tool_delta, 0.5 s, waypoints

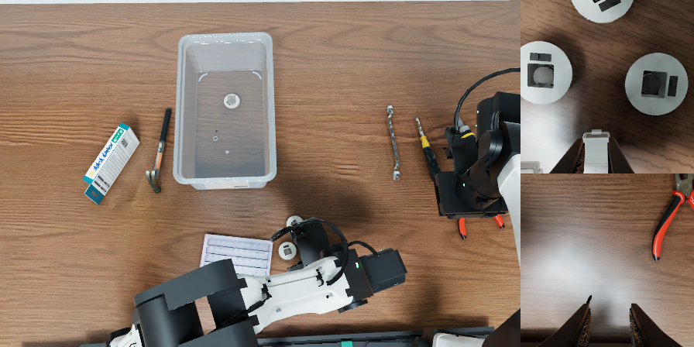R 296 784 220, -1 100 -1, 100 1 3, 26. L 66 907 141, -15 94 30, 93 3 36, 15. Camera 926, -3 94 34, 100 3 0

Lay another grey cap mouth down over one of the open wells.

R500500500500500500499 L592507485478503551497
